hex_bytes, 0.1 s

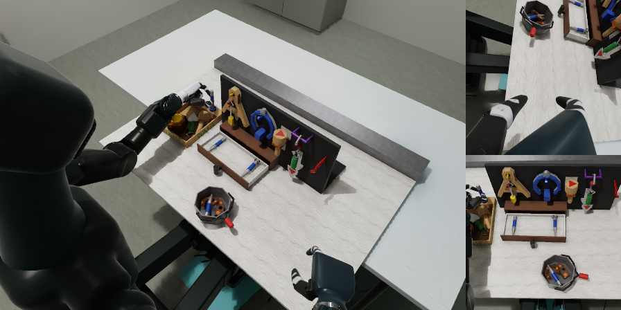R 158 723 280, -25 76 60, 62 -35 70, 39, tips -5 62 201, 1 117 198, -12 80 139, -35 88 135, -57 99 133. L -79 833 961, 86 51 5, -5 -1 100, 13, tips -15 91 187, -7 157 172, 5 111 123, 28 117 119, 51 127 115. Camera 942, 0 77 63, 100 0 0

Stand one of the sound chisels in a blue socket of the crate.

80080080080080080087080080080080080080080080080080080080080080080082182B8057F680E80EFFF800800800800800800800800800800800800800800800
